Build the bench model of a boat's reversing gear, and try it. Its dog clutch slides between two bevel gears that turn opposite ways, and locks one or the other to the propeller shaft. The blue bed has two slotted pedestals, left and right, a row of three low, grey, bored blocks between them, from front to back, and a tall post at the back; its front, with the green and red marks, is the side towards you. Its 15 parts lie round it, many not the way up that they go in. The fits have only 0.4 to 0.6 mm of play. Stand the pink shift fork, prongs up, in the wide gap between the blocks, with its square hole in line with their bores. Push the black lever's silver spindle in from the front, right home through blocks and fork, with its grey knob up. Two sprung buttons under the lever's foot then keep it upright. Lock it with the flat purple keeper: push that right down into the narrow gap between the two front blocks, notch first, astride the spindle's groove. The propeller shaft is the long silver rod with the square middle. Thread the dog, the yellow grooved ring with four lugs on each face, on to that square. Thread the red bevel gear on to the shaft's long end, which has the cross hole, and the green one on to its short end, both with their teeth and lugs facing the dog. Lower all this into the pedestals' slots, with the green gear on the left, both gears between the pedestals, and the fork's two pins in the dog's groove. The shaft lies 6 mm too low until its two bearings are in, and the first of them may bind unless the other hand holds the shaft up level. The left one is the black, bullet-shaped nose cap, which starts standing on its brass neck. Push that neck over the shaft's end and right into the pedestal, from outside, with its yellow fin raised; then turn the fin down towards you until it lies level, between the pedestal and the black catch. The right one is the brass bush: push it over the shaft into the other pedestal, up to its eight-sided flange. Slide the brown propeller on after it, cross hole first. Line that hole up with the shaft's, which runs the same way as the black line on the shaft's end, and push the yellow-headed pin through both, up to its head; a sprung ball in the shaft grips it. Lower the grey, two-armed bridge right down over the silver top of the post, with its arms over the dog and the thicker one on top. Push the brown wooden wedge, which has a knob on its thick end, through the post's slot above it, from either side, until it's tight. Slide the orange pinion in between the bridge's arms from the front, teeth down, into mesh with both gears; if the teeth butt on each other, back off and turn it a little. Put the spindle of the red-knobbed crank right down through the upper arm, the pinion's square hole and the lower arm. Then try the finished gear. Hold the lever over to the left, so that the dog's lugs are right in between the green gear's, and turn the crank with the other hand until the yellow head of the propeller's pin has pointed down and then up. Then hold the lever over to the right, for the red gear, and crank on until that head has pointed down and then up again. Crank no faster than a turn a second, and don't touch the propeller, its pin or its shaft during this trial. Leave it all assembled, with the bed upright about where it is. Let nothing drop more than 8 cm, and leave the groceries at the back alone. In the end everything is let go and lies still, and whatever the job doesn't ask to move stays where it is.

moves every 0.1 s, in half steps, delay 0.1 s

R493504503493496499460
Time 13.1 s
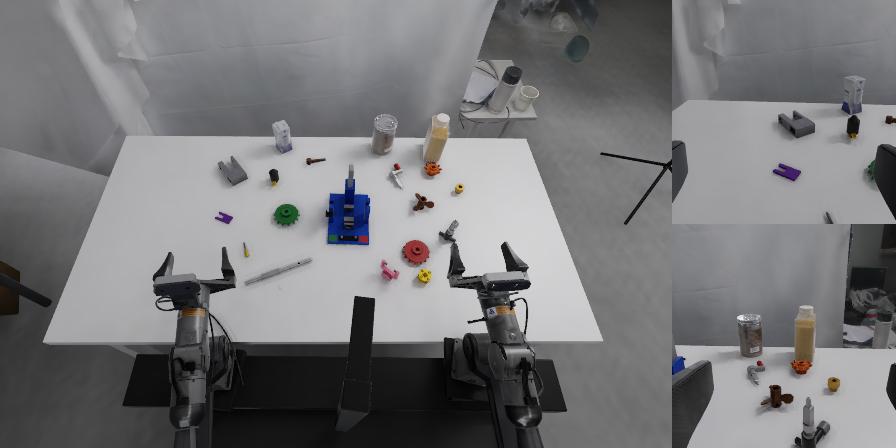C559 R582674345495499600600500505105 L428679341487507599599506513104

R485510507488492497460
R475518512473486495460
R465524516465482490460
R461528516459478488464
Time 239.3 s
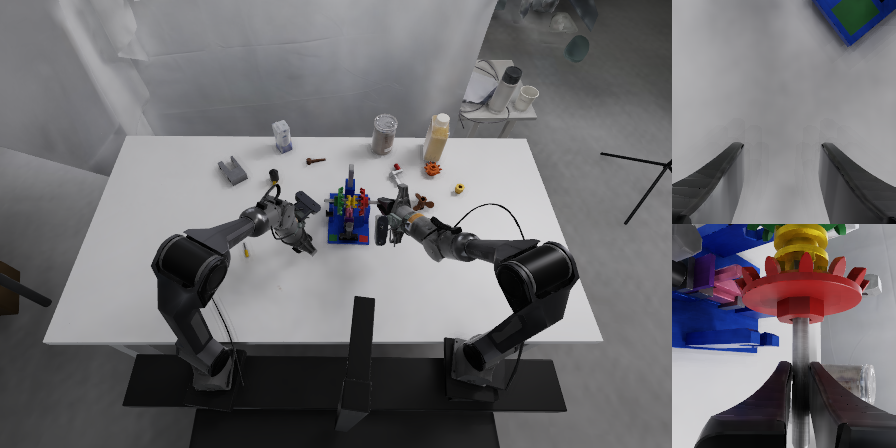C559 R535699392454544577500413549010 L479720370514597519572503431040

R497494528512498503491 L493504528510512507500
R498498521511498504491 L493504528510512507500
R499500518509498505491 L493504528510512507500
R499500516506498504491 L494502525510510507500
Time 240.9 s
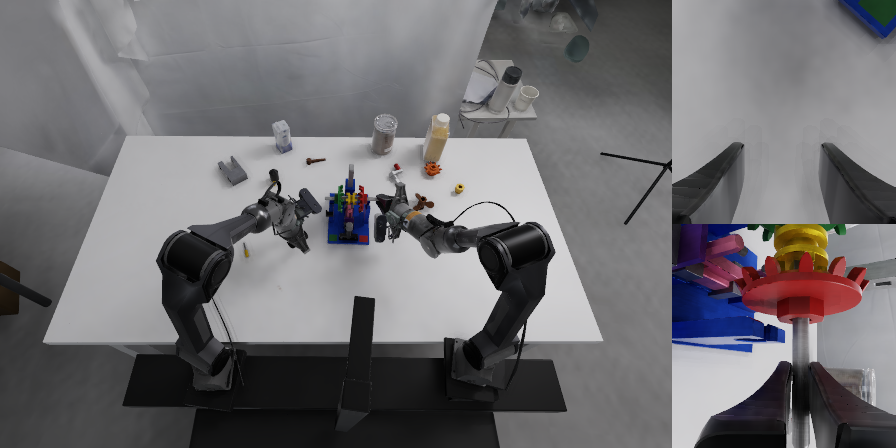C559 R535704399452539579499410544010 L476721376508597524560515421040

R499494503
R500496500
hold
hold
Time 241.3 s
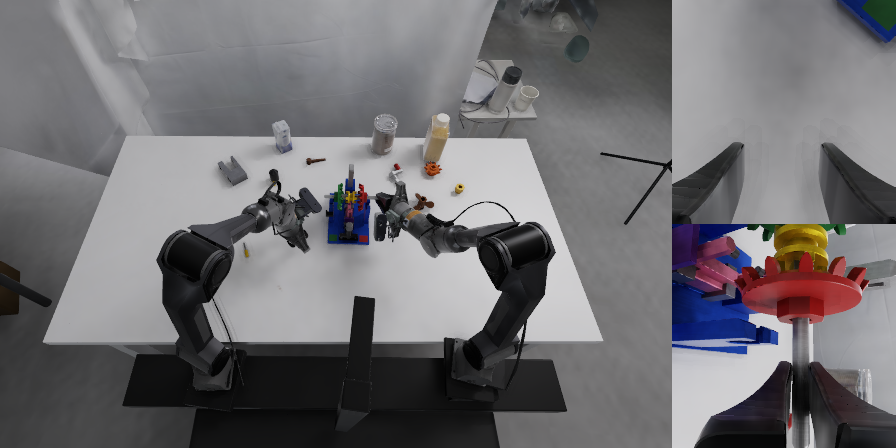C559 R535704399452538579499410544010 L476721377508597525560515421040

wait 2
R502506499 L491500513504512509500
R502514499 L480502529509524520500
R502514499 L474500539512532525500
R501516497 L472500539513536527500
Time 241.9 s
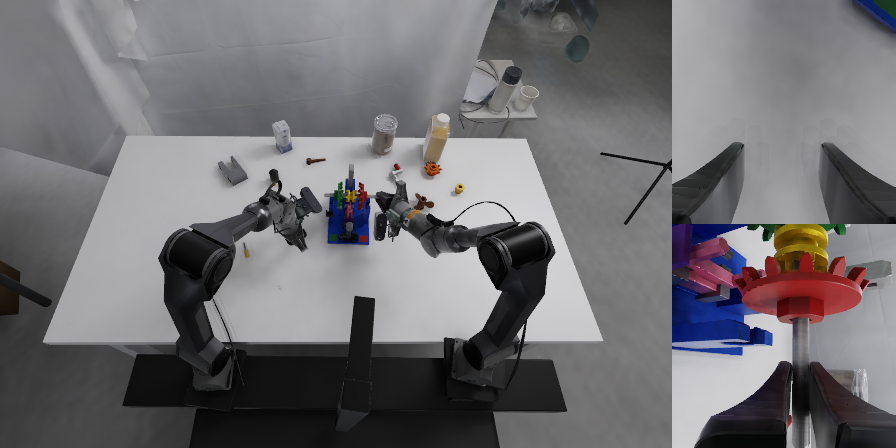C559 R535703399452537579501409542010 L474721379505596527552521417040

R502518495 L474500539513538527500
R502518495 L476498538513540529500
R502518495 L476498540512540530500
R502518495 L477496541512538530500
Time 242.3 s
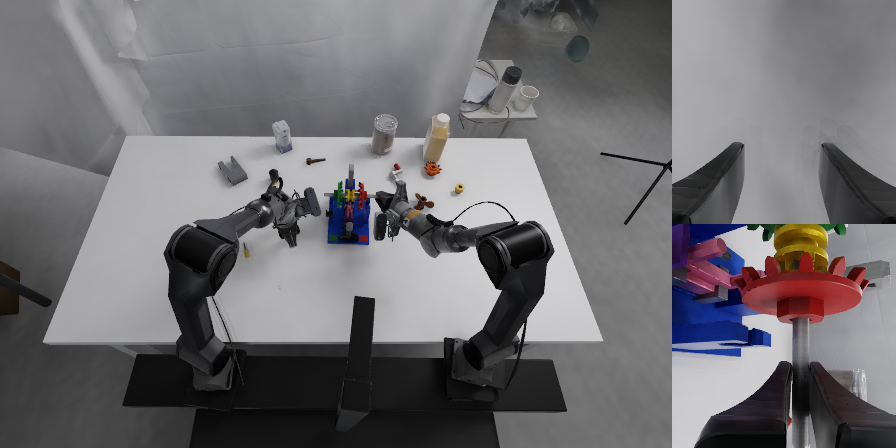C559 R534703399451536580501409542010 L470722386496594534528533410040

R502516495 L479496541509538529500
R503510497 L478494539509538529500
R501504497 L480494538509538529500
L481494540510538531500
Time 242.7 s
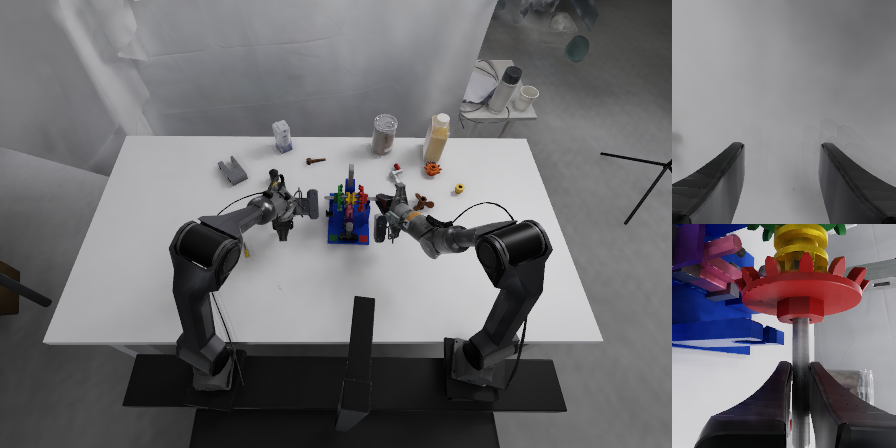C559 R535705399452538579499410543010 L466721394489590541498541409040

L481492540508538532500
L482492541508538532500
L483490539506538532500
L485490540506536532500
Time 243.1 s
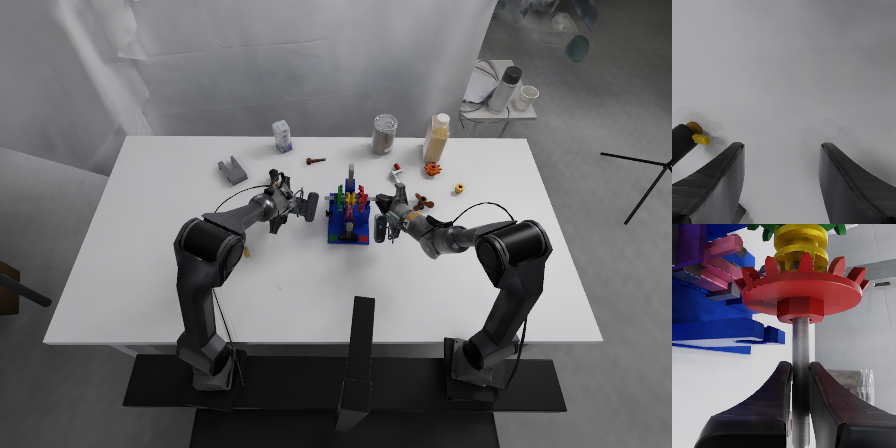C559 R535705399452538579499410543010 L463720400484587547475543413040

L484490538506536532500
L484490538506536532500
L486490537507536534500
L489490538505536535500
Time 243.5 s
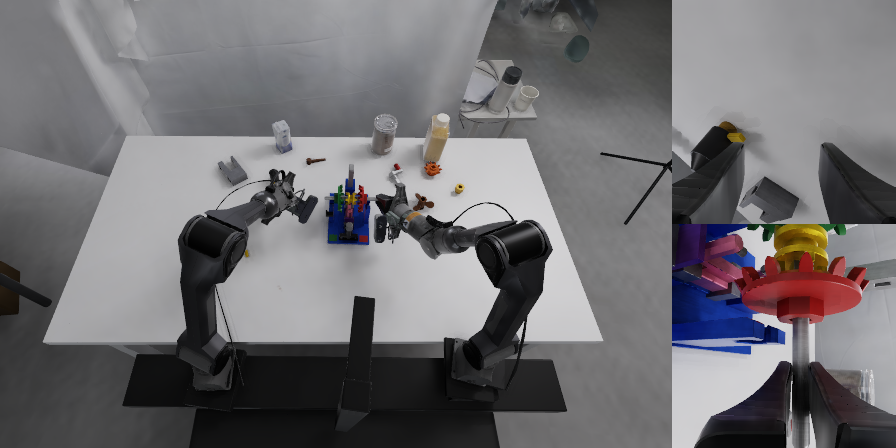C559 R535706399452538579499410543010 L461719406479581554450539423040

L489488538505536535500
L489488538505536535500
L491488537505534535500
L491488537503534536500
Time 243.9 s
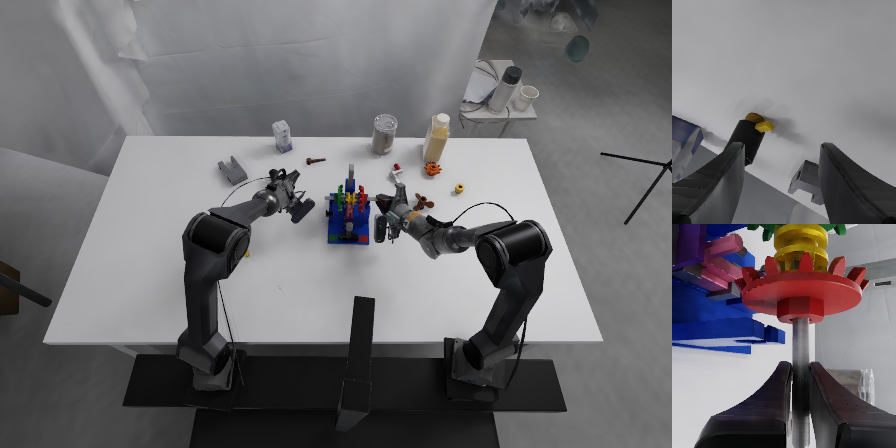C559 R535706399452538579499410543010 L460717413477576561428529437040

L493486536503534536500
L494488534503532534500
L496490524503522525500
L496492520501518522500
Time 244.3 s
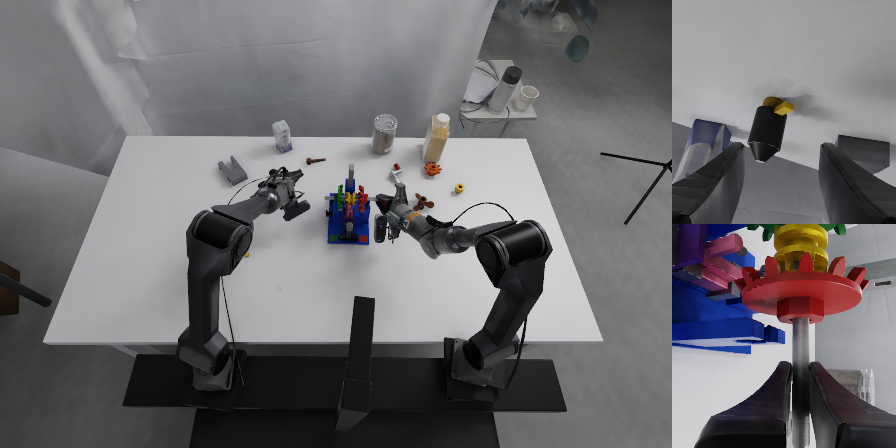C559 R535706399452538579499410543010 L459716419475569568412514454040

L497492517503516521500
L497492517503518521500
L496492515502516519500
L496492515502514519500
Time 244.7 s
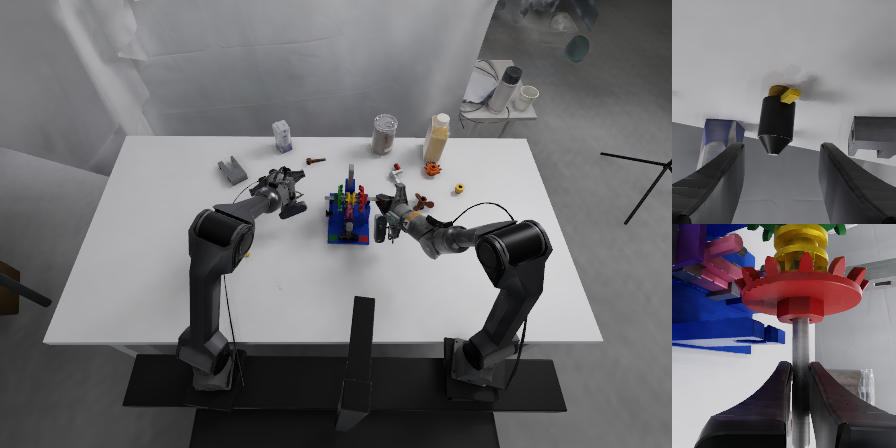C559 R535706399452538579499410543010 L459715421475566570408507461040

L497492517502514519500
L496494511501510513500
L496496506500506509500
L496498502
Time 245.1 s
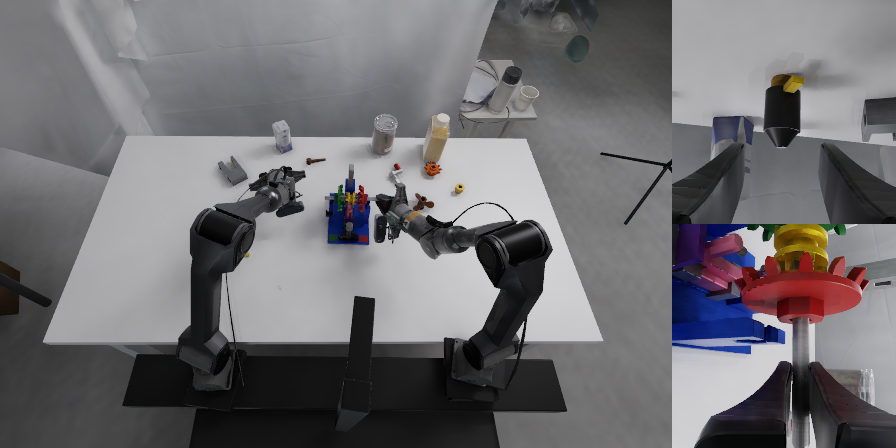C559 R535706399452538579499410543010 L459714424475564573405499468040

hold
hold
L497498499
L497498499
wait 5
R500502500499500503491
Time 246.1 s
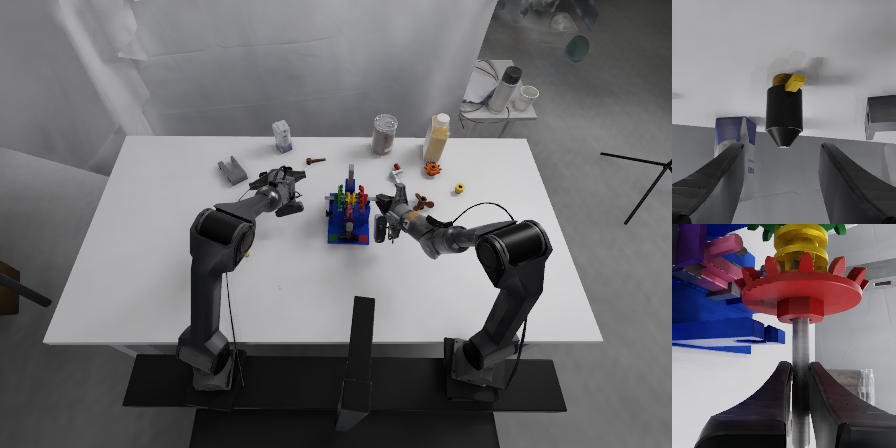C559 R535706399452538579499410543010 L459714424475564573405498469040

R497506499
R498510501
R498514501
R498518501
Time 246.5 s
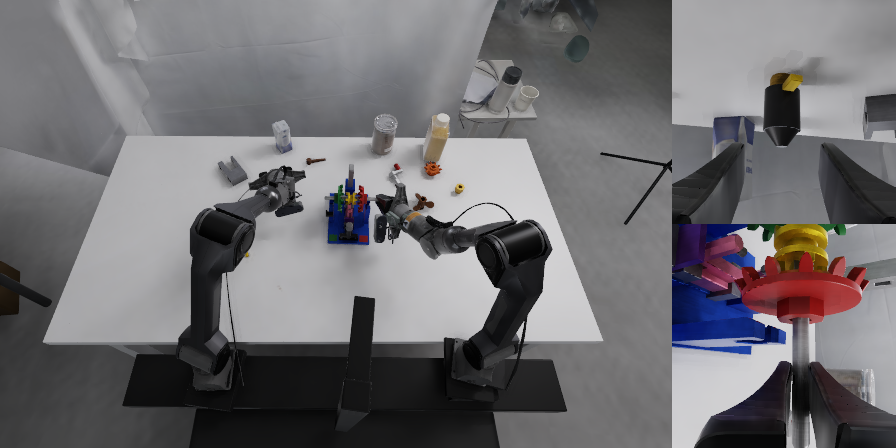C559 R535706399452538579500410543010 L459714424475564573405498469040

R500522500
R501518502
R501514502
R501512502
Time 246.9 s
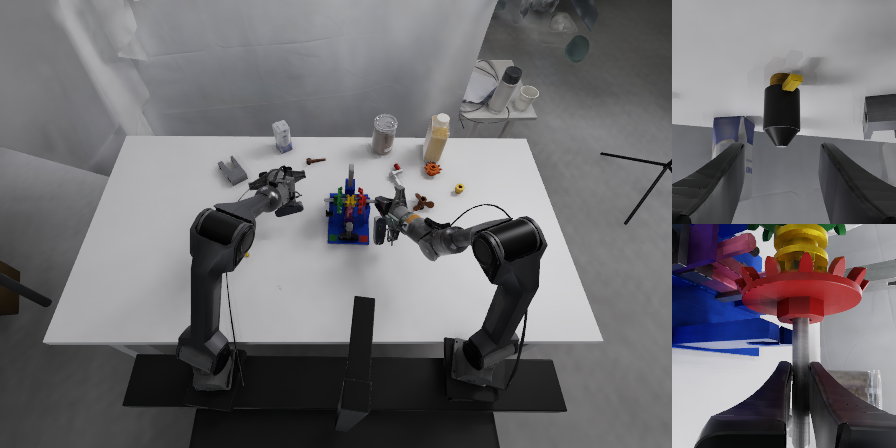C559 R534708398451538579500410544010 L459714424475564573405498469040

R501510502
R501508502
R501506502
R501506502
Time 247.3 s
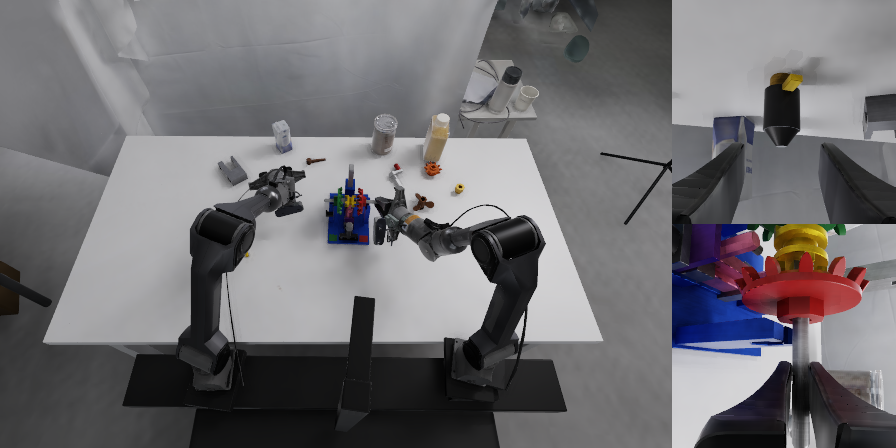C559 R535709399451538579500410544010 L459714424475564573405498469040

R500506500
R501506502
R500504500
R500504500
hold
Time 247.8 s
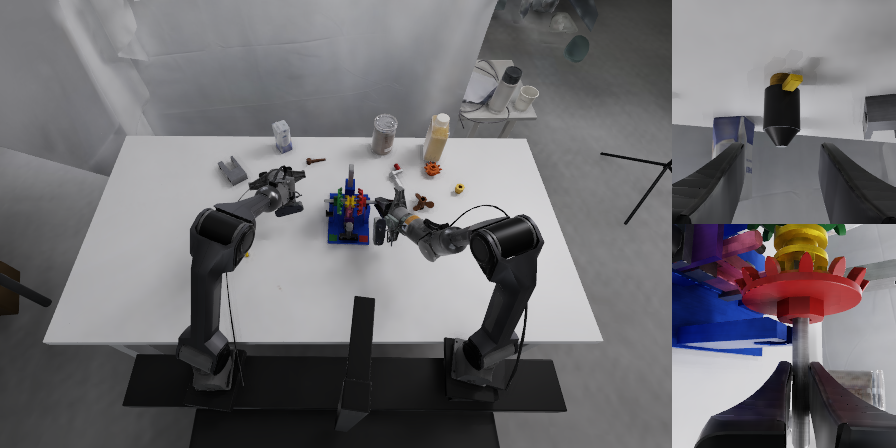C559 R535709399451538579501410544010 L459714424475564573405498469040

hold
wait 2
R499502498
R498504496502498499491
R498506496
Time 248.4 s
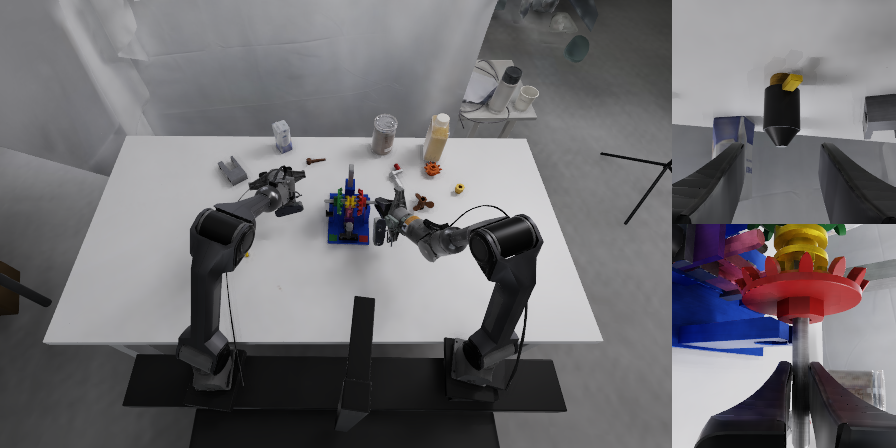C559 R535710399451538579500410543010 L459714424475564573405498469040

R499508498
R500512500
R503516501501500502491
R502514499
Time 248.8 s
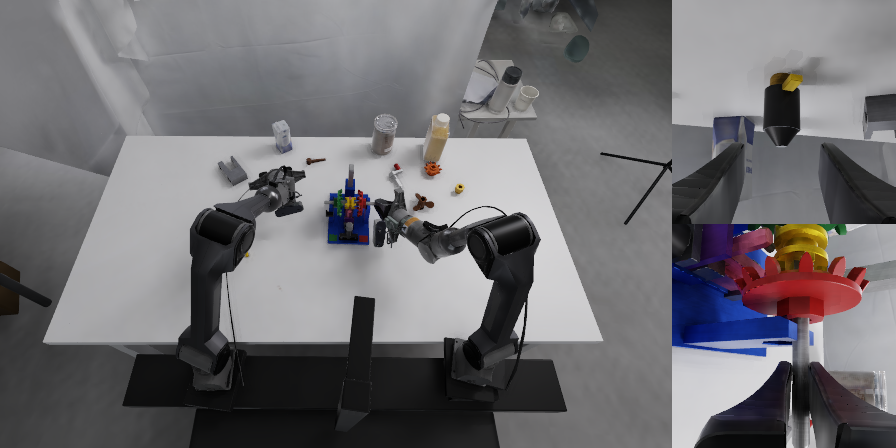C559 R535711399451537579501410543010 L459714424475564573405498469040

R502514499
R501516497
R501514497
R501512497
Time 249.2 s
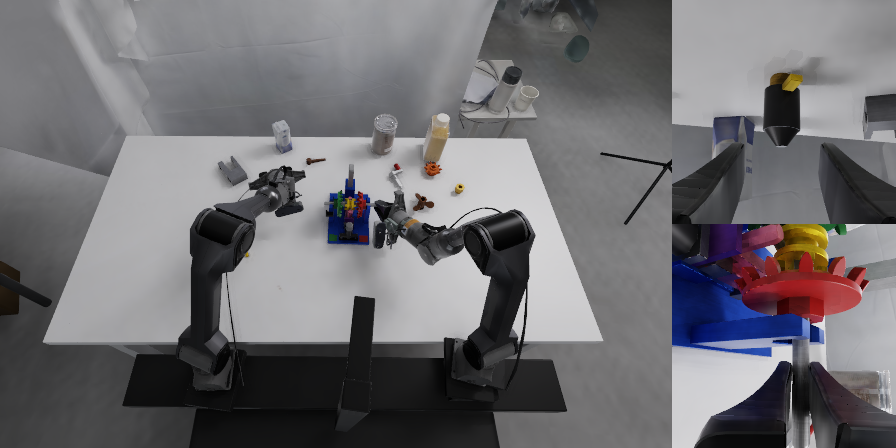C559 R535714398451536579501409542010 L459714424475564573405498469040

R500510500
R500506500
hold
hold
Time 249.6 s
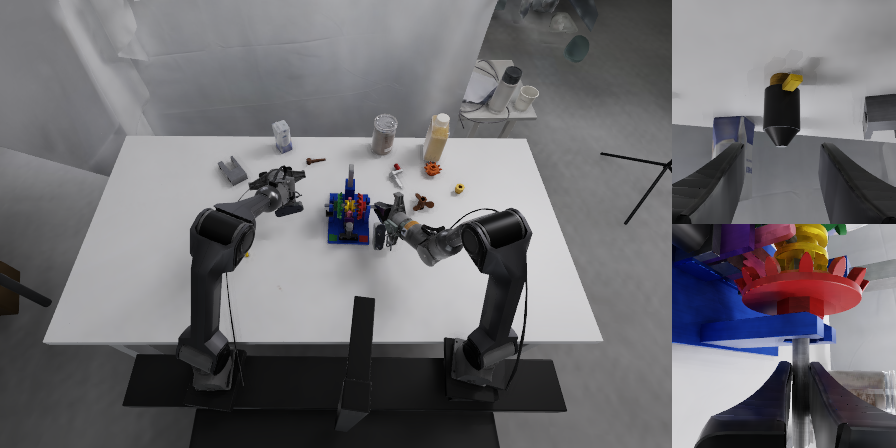C559 R535715398451537579501410543010 L459714424475564573405498469040

hold
L496508511502498499500
L493516523
L489528534502496499500
L484536536
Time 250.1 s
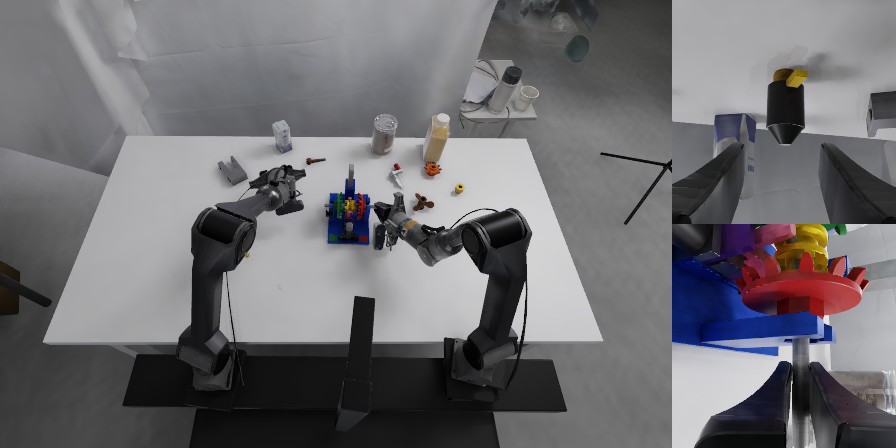C559 R535715398451537579501410543010 L459715426475563573405498469040

L484536532
L489528525
L494522520
L498520519
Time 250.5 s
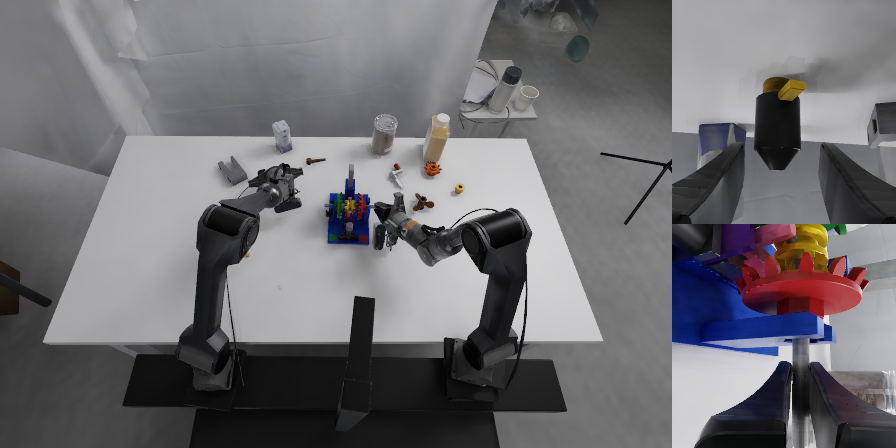C559 R535715398451537579501410543010 L456719431472563573406497467040

L499520518
L499520516499504498500
L500518513
L500518513
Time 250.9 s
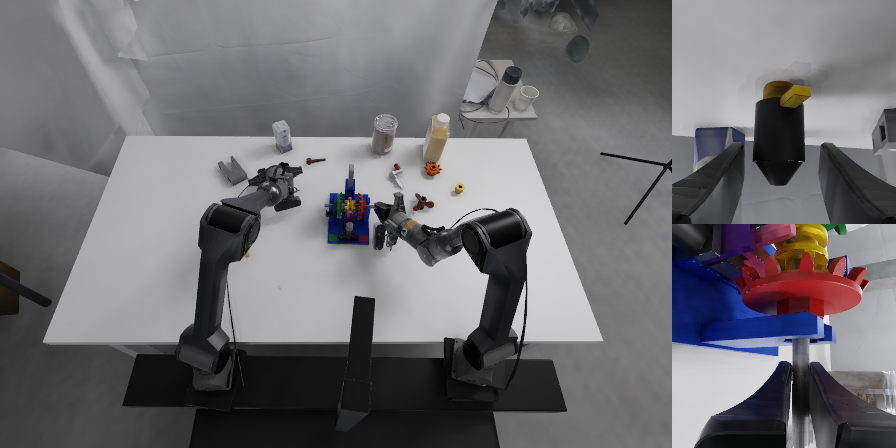C559 R535715398451537579501410543010 L455721433473563573406498466040

L500518513
L501516511
L501512506
L502510504
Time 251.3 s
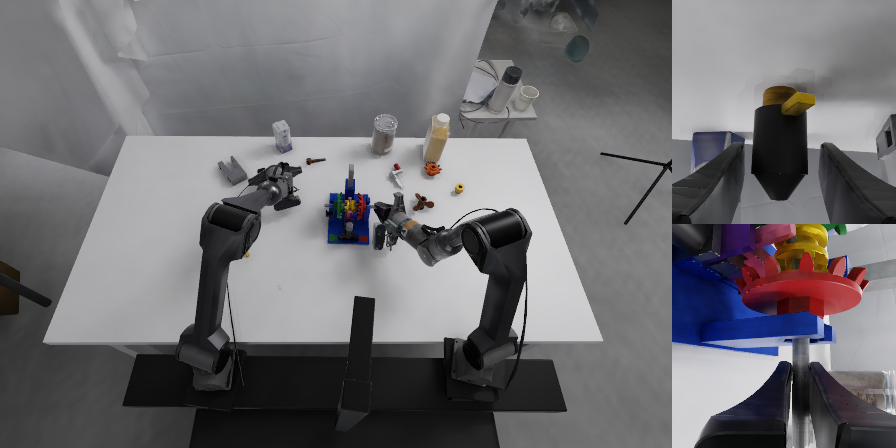C559 R535715398451537579501410543010 L455722435473563573406498466040

L502508504
L502508504
L502508504
L501506502
L502504499
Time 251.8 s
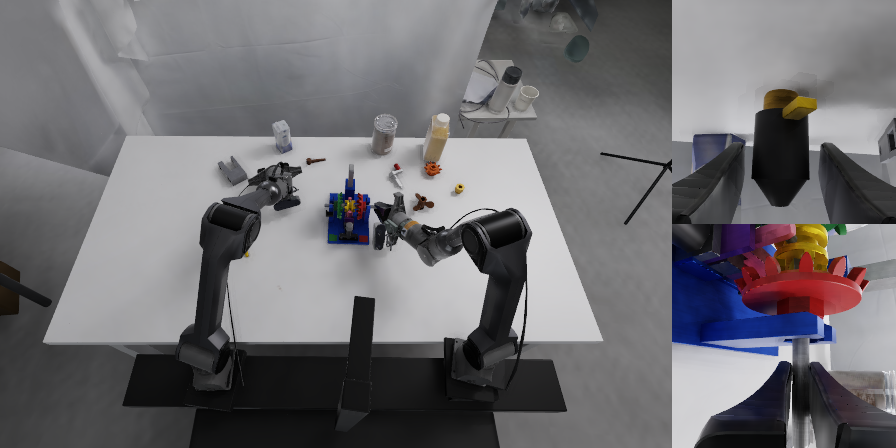C559 R535715398451537579501410543010 L455723435474563573406499467040

hold
hold
hold
hold
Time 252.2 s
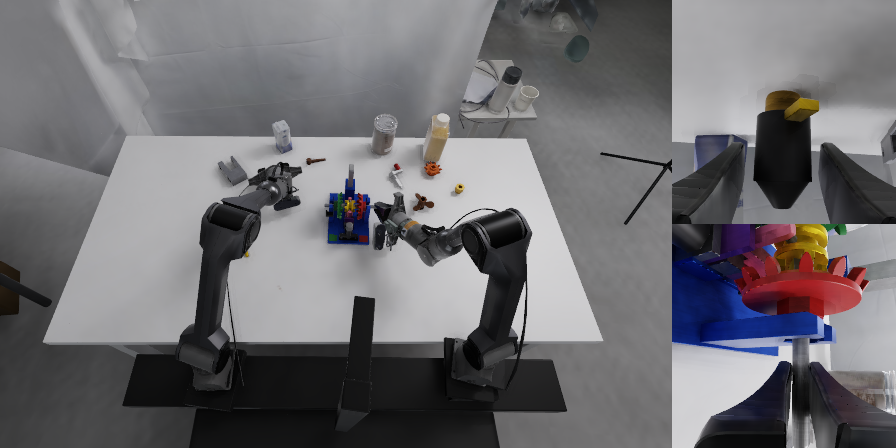C559 R535715398451537579501410543010 L455723435474563573405499468040

L499502498500500500460
L499502498500500500460
L499502498498500501474
L499502498500500500474
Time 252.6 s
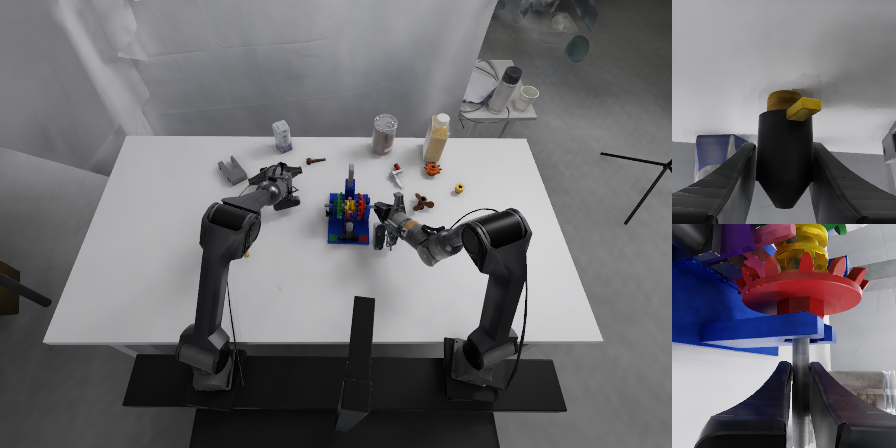C559 R535715398451537579501410543010 L455723436474563574405498468027

L499502498500500500474
L495480498502496499490
L491458495502492499490
L498450496503496492490
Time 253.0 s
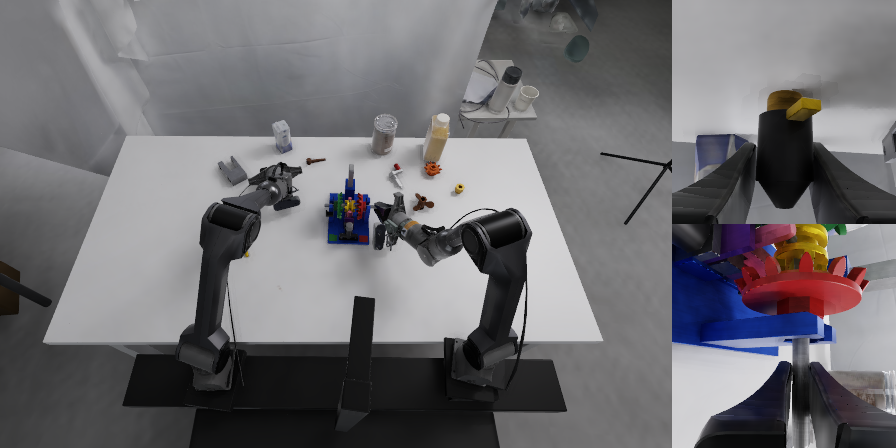C559 R535715398451537579501410543010 L455723435474563573405499468027

L507442497505498487490
L515458500508500474490
L523478498509500463490
L529492496508498455490
